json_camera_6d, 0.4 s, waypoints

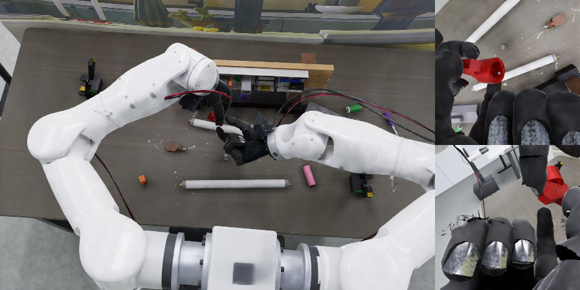R 16 -53 1043, -54 -73 42, 64 -68 -36, 21, tips 6 -143 200, 6 -166 193, 2 -128 109, 15 -127 98, 24 -125 89. L -4 -67 1039, 22 89 40, 1 -42 91, 35, tips -18 135 194, -10 177 189, -18 123 105, -6 123 92, 0 126 80. Camera 1253, 1 -34 -94
{"right": {"position": [0.016, -0.053, 1.043], "rotation": [-0.549, -0.067, -0.833, 0.636, -0.680, -0.365], "gripper": 0.021, "thumb": [0.006, -0.143, 0.200], "index": [0.006, -0.166, 0.193], "middle": [0.002, -0.128, 0.109], "ring": [0.015, -0.127, 0.098], "little": [0.024, -0.125, 0.089]}, "left": {"position": [-0.004, -0.067, 1.039], "rotation": [-0.975, 0.198, 0.098, 0.006, -0.416, 0.909], "gripper": 0.035, "thumb": [-0.018, 0.135, 0.194], "index": [-0.010, 0.177, 0.189], "middle": [-0.018, 0.123, 0.105], "ring": [-0.006, 0.123, 0.092], "little": [0.000, 0.126, 0.080]}}

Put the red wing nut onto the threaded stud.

{"right": {"position": [0.005, -0.066, 1.046], "rotation": [-0.553, -0.064, -0.830, 0.633, -0.680, -0.370], "gripper": 0.020, "thumb": [0.005, -0.143, 0.200], "index": [0.006, -0.167, 0.194], "middle": [0.002, -0.128, 0.109], "ring": [0.015, -0.127, 0.098], "little": [0.024, -0.125, 0.089]}, "left": {"position": [-0.004, -0.067, 1.039], "rotation": [-0.975, 0.198, 0.098, 0.006, -0.417, 0.909], "gripper": 0.000, "thumb": [-0.018, 0.135, 0.194], "index": [-0.010, 0.177, 0.189], "middle": [-0.018, 0.123, 0.105], "ring": [-0.006, 0.123, 0.093], "little": [0.000, 0.126, 0.080]}}
